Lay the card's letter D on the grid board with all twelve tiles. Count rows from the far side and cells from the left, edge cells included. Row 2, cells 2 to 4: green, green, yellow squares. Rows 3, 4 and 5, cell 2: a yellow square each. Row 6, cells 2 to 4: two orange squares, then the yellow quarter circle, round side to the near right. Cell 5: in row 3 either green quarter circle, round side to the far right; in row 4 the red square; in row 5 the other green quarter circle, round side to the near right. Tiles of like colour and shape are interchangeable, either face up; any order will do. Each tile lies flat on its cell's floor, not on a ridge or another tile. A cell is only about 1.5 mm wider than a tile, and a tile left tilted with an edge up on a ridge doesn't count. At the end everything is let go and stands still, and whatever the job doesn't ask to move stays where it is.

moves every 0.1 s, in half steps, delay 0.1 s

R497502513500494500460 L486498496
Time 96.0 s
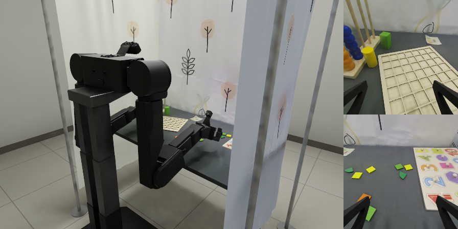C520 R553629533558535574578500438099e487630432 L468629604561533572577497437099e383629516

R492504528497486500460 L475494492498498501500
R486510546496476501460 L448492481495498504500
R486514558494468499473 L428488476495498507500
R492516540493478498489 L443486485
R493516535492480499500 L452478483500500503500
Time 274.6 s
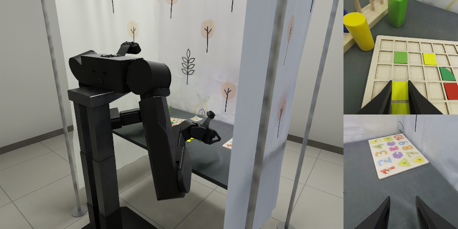C520 R552621496579545541546500411038e505617406 L476644613536560572592489463023e389619555

hold
hold
hold
L500500500500500500514
L500500500500500500508
hold
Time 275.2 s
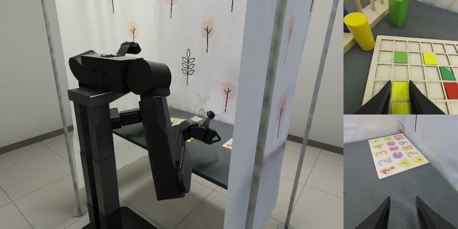C520 R552621496579545541546500411038e505617406 L475644613535560572592489463029e389619555

hold
hold
hold
L503494503504500499500
L504490505509500498500
L505486506510500497507
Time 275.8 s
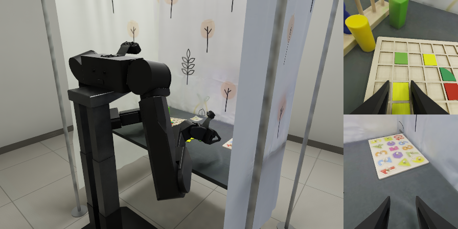C520 R552621496579545541546500411038e505617406 L475644613535558573593490463031e389619555

L508486506510502497507
L511482507510502497505
L512480508513502497500
L541480505515512496500
L568484500513522497500
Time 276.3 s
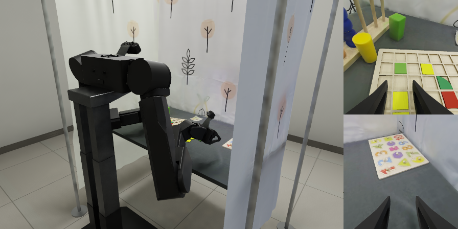C520 R552621496579545541546500411038e505617406 L477639615539548579591492460037e389619555

L552494503506514501500
L556492508504514499500
L575490500504522499500
L576498494501522502500
L580494493503522500500
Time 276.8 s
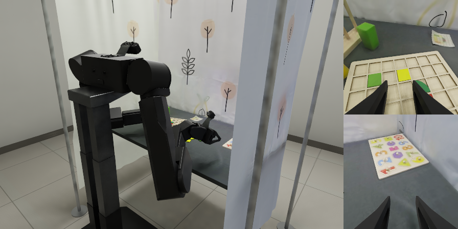C520 R552621496579545541546500411038e505617406 L490639613552544573583496444037e393617559

L583494490503524500500
L575496490503522500500
L575492490503522500500
L579496486501526502500
L571492488503520500500e546490511
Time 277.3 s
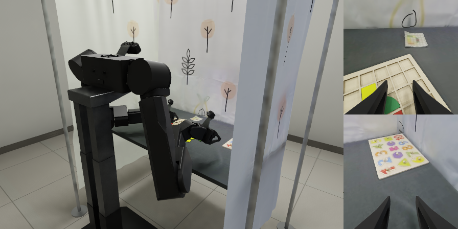C520 R552621496579545541546500411038e505617406 L506639609566544561568500427037e400615564

L572490487503522500500e546488511
L577494480500526500500
L562488493500518500500
L565486487503520500500
L575492474501528502500
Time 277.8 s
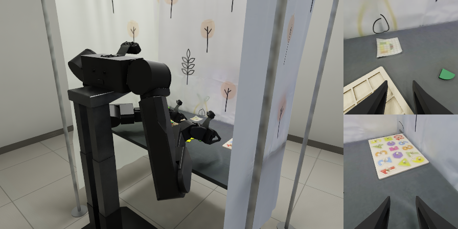C520 R552621496579545541546500411038e505617406 L520639604577544547551502414037e408611567

L560494481500520503500
L558486485501520502500
L565490475501530504500
L572490471501534507500
L573484473502532506500
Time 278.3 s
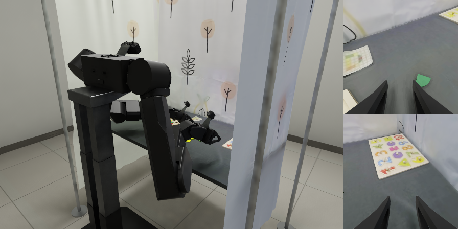C520 R552621496579545541546500411038e505617406 L533640596584547526527504404037e417606572

L563486476501530507500
L552492475501530510500
L535492492501516507500
L530490493499516508500
L530492480499524511500
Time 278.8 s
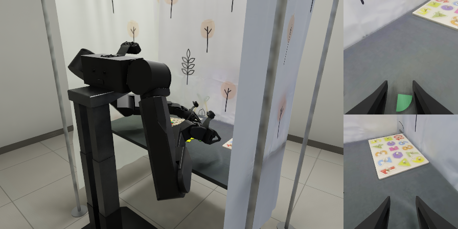C520 R552621496579545541546500411038e505617406 L543640589584553504502505400037e428597576

L532486492501516507500
L520488502501506510500
L506502501499504514500
L503504497500504513500
L510496499501502510500
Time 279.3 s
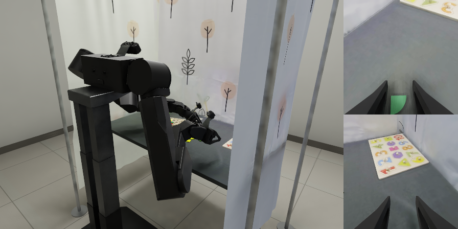C520 R552621496579545541546500411038e505617406 L544643587577563495490504401037e433593578

L513488500501502507500
L513490500499502506500
L508492501498500507500
L508490501
L517482499
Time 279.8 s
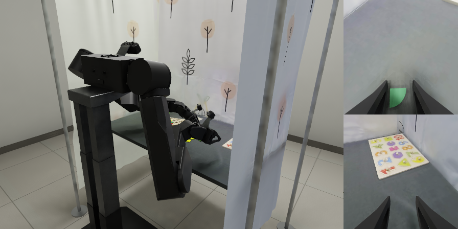C520 R552621496579545541546500411038e505617406 L542646587571570494489503401037e434592578

L519482497
L517482499
L517482499
L517482499
L517482499
L517482499
L514484498
L507490499
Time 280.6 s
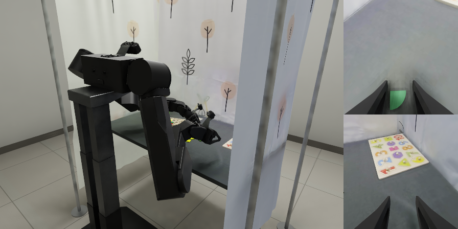C520 R552621496579545541546500411038e505617406 L543644587571570494489503401037e435591578

hold
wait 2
L494508505501498507500
L486514509500496513500
L488512507499496511500
L490508506499496508500
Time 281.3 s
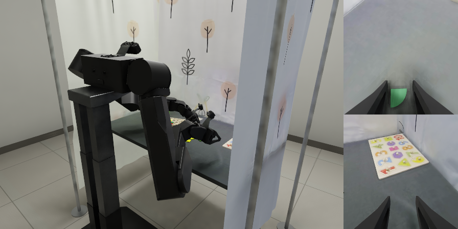C520 R552621496579545541546500411038e505617406 L542645587567574495490502400037e435591578

L491506505501496507500
L493506504501498507500
L492506499499500506500
L492508499498500507500
L493506498499500506480
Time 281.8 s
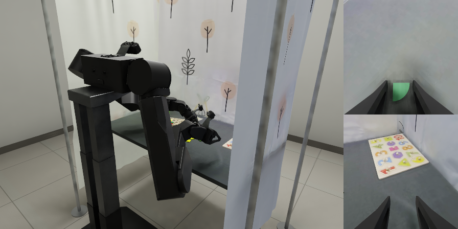C520 R552621496579545541546500411038e505617406 L540647588563578496493501400037e435590579

L496506498500500503480
L496506501501498502490
L496506501501500502495
L496506498500500500495
L497506500500500500495
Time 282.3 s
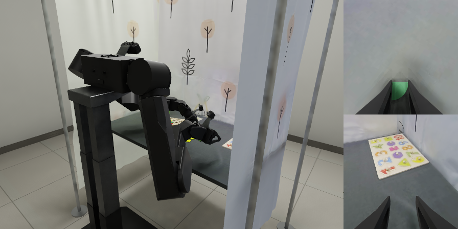C520 R552621496579545541546500411038e505617406 L540647588562579496493501400023e435590579

L503500497501502494505
L512492498500502487500
L522482498502502477500
L528474500504502471500
L523472499503496469500
L518472503503490469500
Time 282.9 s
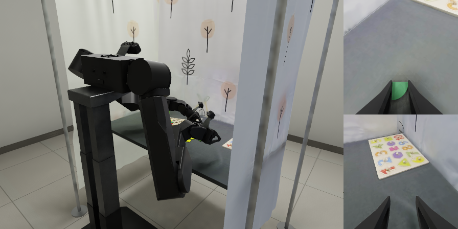C520 R552621496579545541546500411038e505617406 L546641589576565498493505400023e435591578

L496488498501480476500
L474508501500470484500
L459512501498468488500
L454508510499466490500
L452498517501466489500
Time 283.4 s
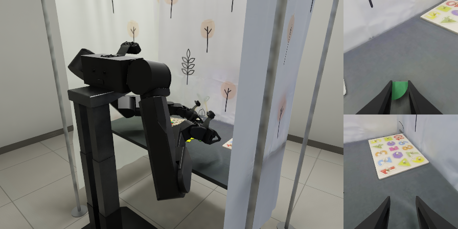C520 R552621496579545541546500411038e505617406 L545638591584551519518507402023e429600573

L449498514498466491500
L438504513498464494500
L435504513498464494500
L431504511496466493500
L428502513496466493500e457544452
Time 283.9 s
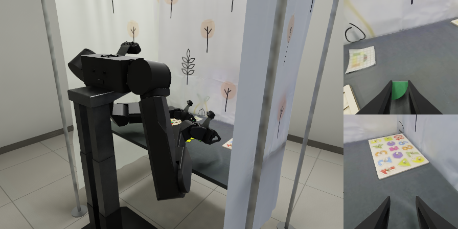C520 R552621496579545541546500411038e505617406 L533637596576546546550504413023e420610565

L423502514496464493500e459544451
L422506510492462491500
L429500499494466492500
L429496496492466491500
L458496493496480493500
